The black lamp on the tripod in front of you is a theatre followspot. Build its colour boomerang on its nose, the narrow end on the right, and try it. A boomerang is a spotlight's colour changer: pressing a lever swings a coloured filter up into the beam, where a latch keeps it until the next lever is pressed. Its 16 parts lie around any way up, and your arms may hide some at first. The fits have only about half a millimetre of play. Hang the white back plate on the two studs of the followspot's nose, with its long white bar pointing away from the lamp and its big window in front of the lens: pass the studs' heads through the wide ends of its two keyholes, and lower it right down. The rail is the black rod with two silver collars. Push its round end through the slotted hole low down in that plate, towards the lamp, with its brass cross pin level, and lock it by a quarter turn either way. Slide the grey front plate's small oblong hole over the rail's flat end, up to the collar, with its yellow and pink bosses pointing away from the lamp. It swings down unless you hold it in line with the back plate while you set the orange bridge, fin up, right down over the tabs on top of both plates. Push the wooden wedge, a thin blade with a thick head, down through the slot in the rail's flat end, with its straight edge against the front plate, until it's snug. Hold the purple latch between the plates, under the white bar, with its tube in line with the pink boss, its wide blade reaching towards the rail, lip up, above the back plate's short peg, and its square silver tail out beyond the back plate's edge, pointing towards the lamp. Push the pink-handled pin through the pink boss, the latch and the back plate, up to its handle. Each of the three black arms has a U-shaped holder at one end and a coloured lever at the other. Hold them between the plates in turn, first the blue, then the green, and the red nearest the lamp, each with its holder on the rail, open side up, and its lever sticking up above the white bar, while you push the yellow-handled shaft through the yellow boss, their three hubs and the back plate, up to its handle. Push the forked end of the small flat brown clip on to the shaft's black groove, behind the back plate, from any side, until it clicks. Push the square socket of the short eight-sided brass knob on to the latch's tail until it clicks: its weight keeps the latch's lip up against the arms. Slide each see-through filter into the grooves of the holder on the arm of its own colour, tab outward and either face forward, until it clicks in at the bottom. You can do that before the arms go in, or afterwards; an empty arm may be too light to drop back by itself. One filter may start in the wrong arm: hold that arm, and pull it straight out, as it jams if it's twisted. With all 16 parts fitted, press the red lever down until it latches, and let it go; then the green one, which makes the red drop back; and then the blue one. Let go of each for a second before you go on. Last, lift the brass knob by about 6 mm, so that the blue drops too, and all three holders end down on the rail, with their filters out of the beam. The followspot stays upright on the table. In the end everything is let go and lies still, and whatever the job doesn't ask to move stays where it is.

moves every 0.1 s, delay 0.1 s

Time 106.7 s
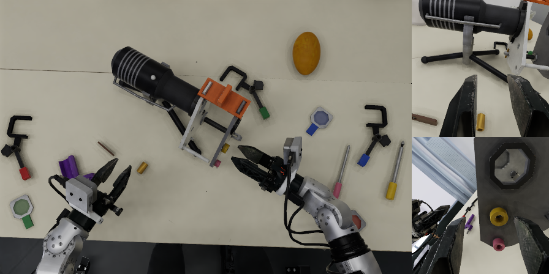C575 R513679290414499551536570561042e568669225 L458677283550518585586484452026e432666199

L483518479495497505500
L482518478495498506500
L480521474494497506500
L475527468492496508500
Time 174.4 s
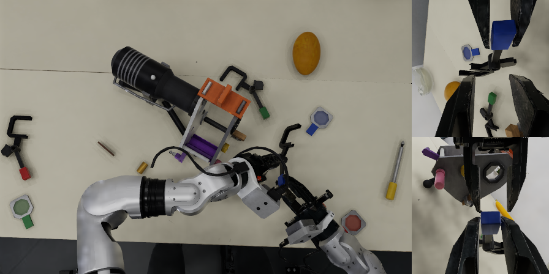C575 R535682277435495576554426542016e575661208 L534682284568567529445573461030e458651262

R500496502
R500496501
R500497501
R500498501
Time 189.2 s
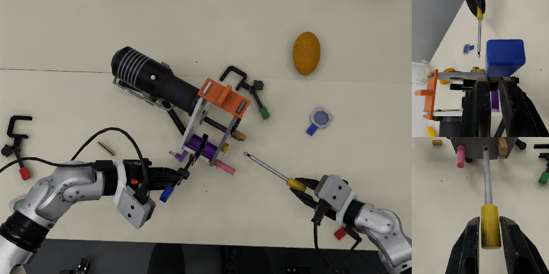C575 R542686274428551547555500583016e582638214 L488663274587548509466573441008e423640233

R490494503502496500490
R493495502502497501490
R495495502502498501490
R495494503503499502490
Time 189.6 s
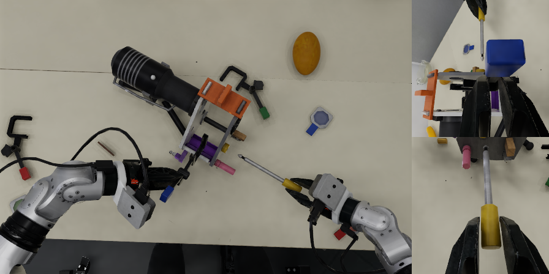C575 R540686274427552545552500585016e582638215 L488663274587548509466573441008e423640233

R496494503503499502490
R496494503503499502490
R497494503503499501490
R498496502
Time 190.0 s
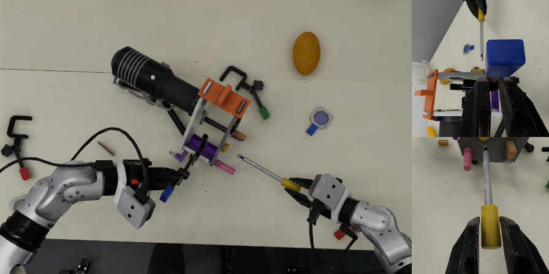C575 R540685274426551545552500585016e582639215 L488663274587548509466573441008e423640233

R498497501
R499498501
hold
hold
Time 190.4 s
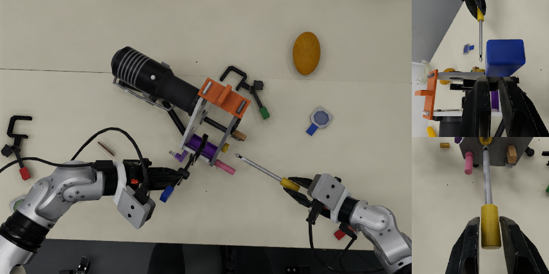C575 R539684274426550545551499586016e582639215 L488663274587548509466573441008e423641234

hold
L506507507
L511514515
L514521521
L513523523501499503493
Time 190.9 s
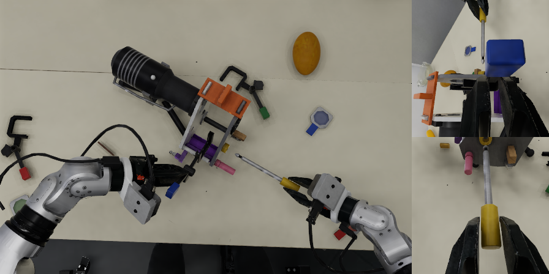C575 R539684274426550545551499586016e582639215 L491665277588546508467574441008e424644237

L513523523501499503493
L513523523501499503493
L511521521
L510519519
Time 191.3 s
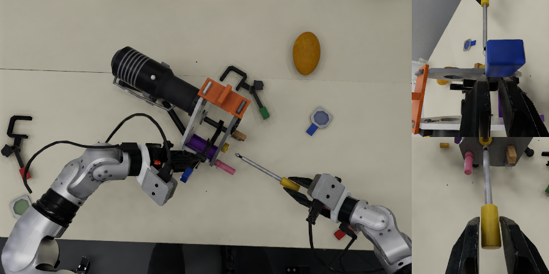C575 R539684274426550545551499586016e582639215 L496672283588547509467574441008e429651243

L506511511
L505509510
L505507510
L506506508
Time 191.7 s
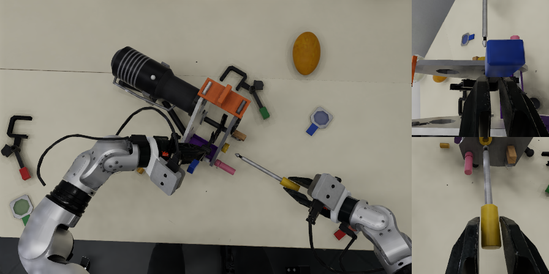C575 R539684274426550545551499586016e582639215 L499677289587548510467573440008e434654247

L505506506
L505505506
L506505507
L505503506
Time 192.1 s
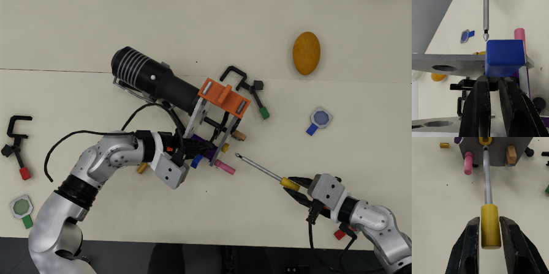C575 R539684274426550545551499586016e582639215 L500680291587548510467573440008e437656249

L506502504
L508502502
L510501501
L508500501
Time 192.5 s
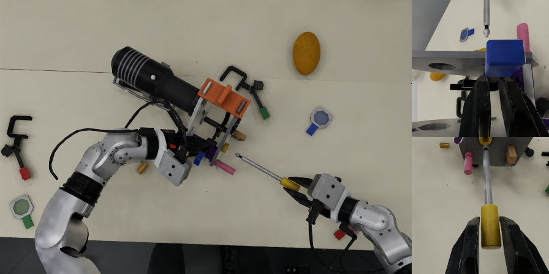C575 R539684274426550545551499586016e582639215 L501681293587548510466573440008e439657250

L505500501
L503499501
L503499500
L503499500
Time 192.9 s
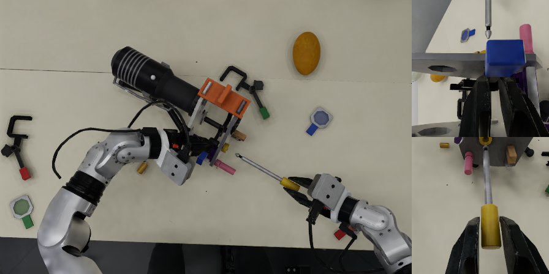C575 R539684274426550545551499586016e582639215 L502682293587548510467573440008e439657251

L503499499
L503499499
L502499500
hold
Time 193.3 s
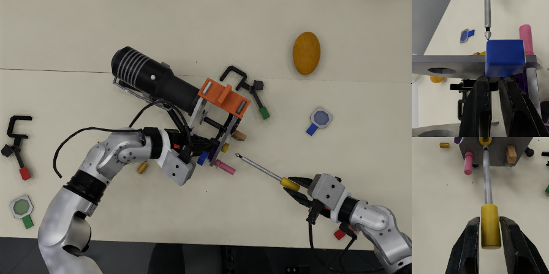C575 R539684274426550545551499586016e582639215 L503682293587549510466573441008e440657251

hold
hold
hold
R497500502
R495500503
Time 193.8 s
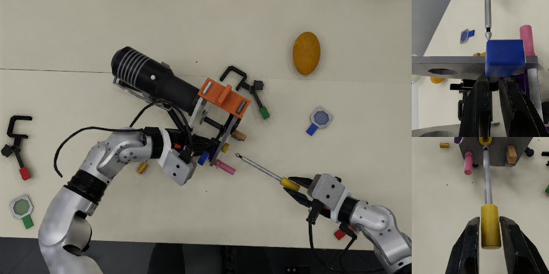C575 R539684275426550545551499586016e582639215 L503682293587549510465573441008e440657251

R492501504
R491503503
R493503501
R494502501
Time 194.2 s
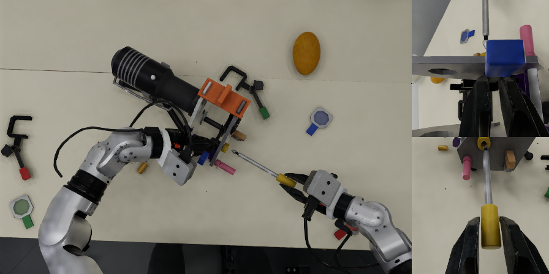C575 R537684276426550545551498586016e582640216 L503682293587549510465573441008e440657251

R493501502
R494501502
R494502501
R493502502
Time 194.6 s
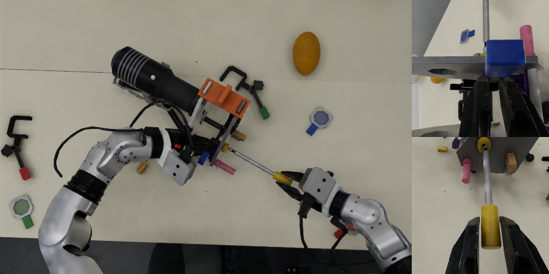C575 R535684277426550545551498586016e581642217 L503681293587549510465573441008e440657251

R493501502
R496501500
R498501500
hold
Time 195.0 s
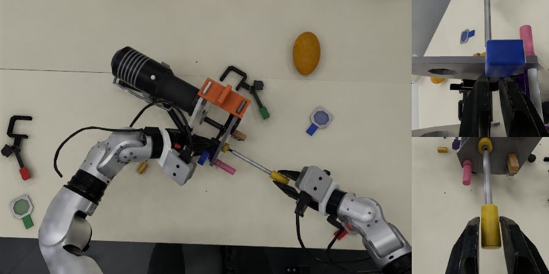C575 R534684278426550545551499586016e581643217 L503681293587549510465573441008e440657251

hold
L500499500
L501498500
R497500501501499500490
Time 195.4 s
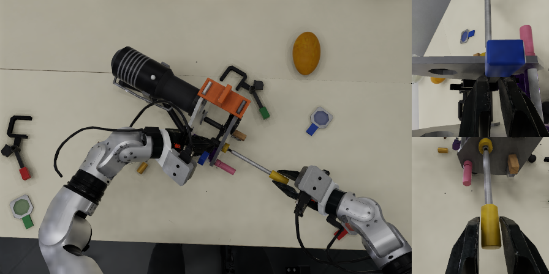C575 R534684278426550545551499586016e581643217 L503681293587549510465573441008e440657251

R495500502
R493501503
R492501503
R492501503
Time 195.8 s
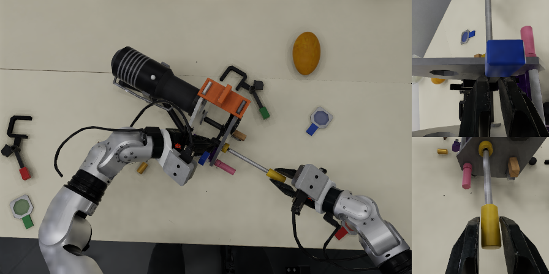C575 R532685279426549545551498586016e581644218 L503681293587549510465573442008e440657251

R493501503
R495501502
R498501501
hold
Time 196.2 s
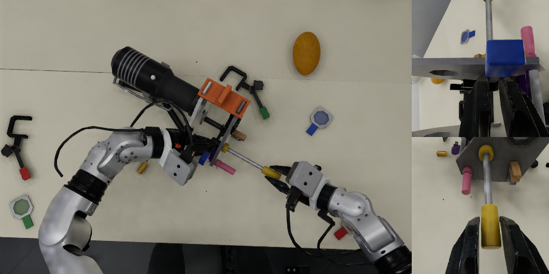C575 R530685280425549545550498586016e581646220 L503681293587549510465573442008e440657251

hold
hold
R497500501
R495500502
R495500502
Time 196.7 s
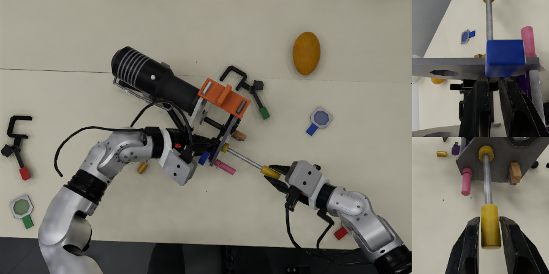C575 R529685281425549545550498586016e580646220 L503681293587549510465573441008e440657251

R495500502
R494500503
R495500502
R497500501
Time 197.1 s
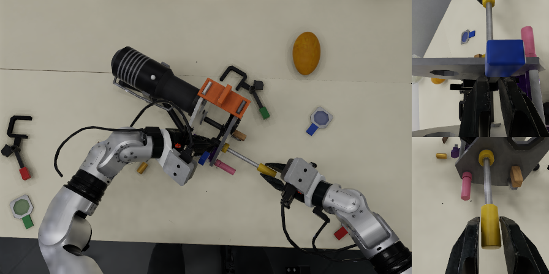C575 R527685282425549544550498586016e580648222 L503681293587549510465573441008e440657251

hold
hold
hold
L500500500501500500517
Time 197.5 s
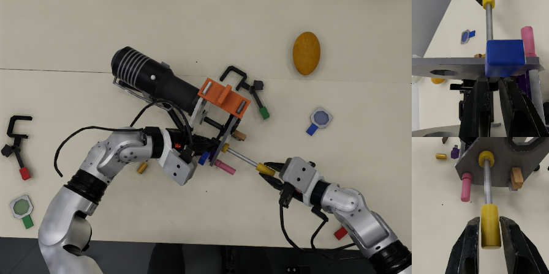C575 R527685282425550545550498586016e580648222 L503681293587549510465573441008e440657251

L500500500501500500517
L500501500501500500514
L499502500
L499502500
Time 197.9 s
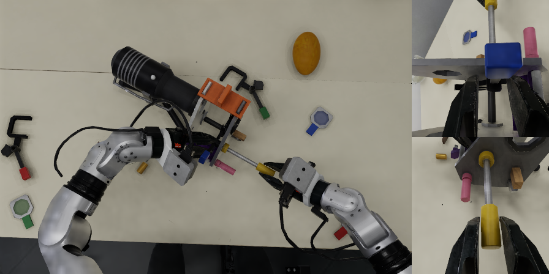C575 R527685282425550545550498586016e580648222 L504680293587548510466574442023e440656251

L499502500
L500502500
hold
hold
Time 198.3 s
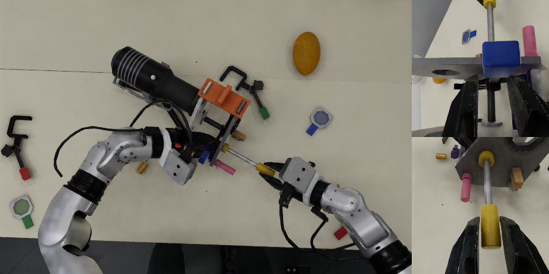C575 R527685282425550545550498586016e580648222 L503681293587549510465574442023e440656251

L492496498
L483491497
L478486495
L479483495
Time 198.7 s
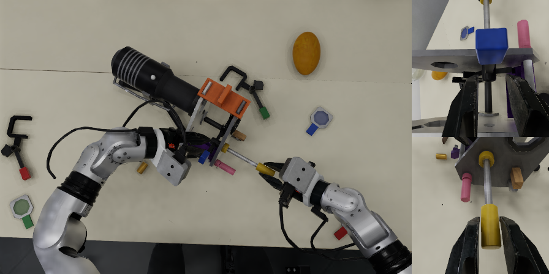C575 R527685282425550545550498586016e580648222 L499680293586550511465574442023e438655250

R500500500500501500523 L487488496
R500500500500501500523 L495492498
R500500500500501501519 L500496499
L500498499
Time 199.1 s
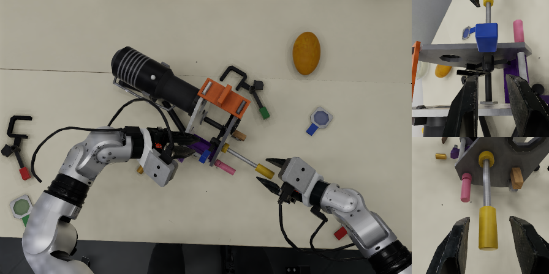C575 R527685282426550545551498586035e580648222 L495677292586549510465574442023e435653249

hold
hold
hold
hold
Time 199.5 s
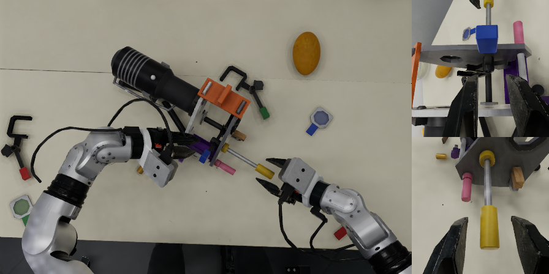C575 R527685282426550545551498586038e580648222 L495677292587549510465574442023e435653249

hold
R505491498
R510483495
R512476492
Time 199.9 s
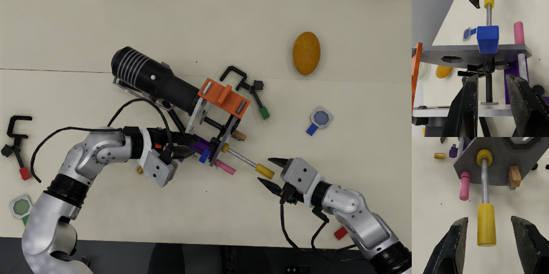C575 R529684281427550546552498585038e580646221 L495676292587548510465574442023e435653249

R509472492
R506474501508495498500
R504475509515492495500
R503481514519490491500
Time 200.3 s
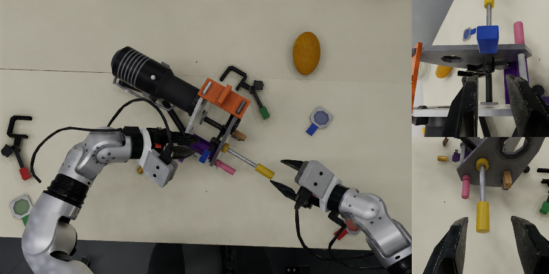C575 R532676280426550546550494587038e582638218 L495676292587549510465574442023e435653249

R505487515520491488500
R505492514519491487500
R506495513518491486500
R507499513517491484500
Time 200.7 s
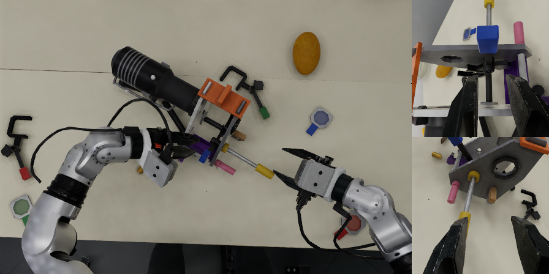C575 R533671284427548548539472588038e581639219 L495676292587549510465574442023e435653249

R508502512516491483500
R509506512514491482500
R510508512513492481500
R511510512513492480500
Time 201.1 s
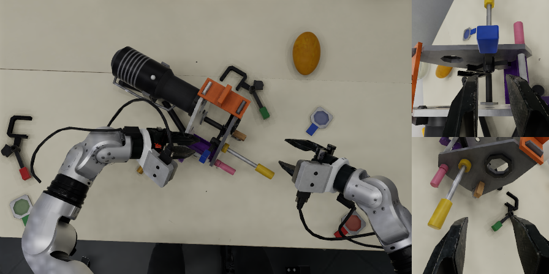C575 R535671289431553550519447583038e581641222 L495676292587549510465574442023e435653249

R512511512512492480500
R513512512511492479500
R514513513511493479500
R515515512510493478500
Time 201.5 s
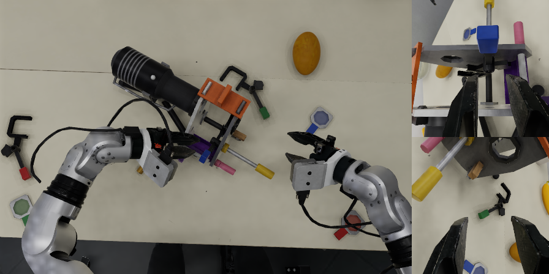C575 R539674293440561551497434575038e580643225 L495676292587549510465574442023e435653249

R516515512510493478500
R516515513510493478500
R516515513509493478500
R515514513509493478500
